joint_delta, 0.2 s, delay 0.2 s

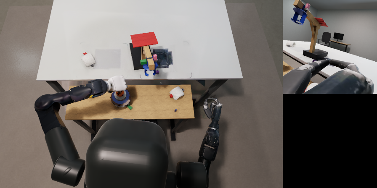R joints 8 -19 -21 -11 16 -1 2, 382 -376 146, 77 61 15, 58 -79 21, 0, tips -1 99 165, 6 127 168, -6 102 117, -26 105 118, -44 107 116. L joints -62 44 -60 -19 39 -4 -49, 428 104 113, 24 11 -97, 38 -92 -1, 52, tips -6 70 182, -5 142 187, 9 98 122, 27 101 123, 45 104 119. Camera 12 -37 1085, 37 1 -93, 4 -100 0

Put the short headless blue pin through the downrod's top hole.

Rt500500500i500501500r500500500l500500500 L460430525511428599437501t500501500
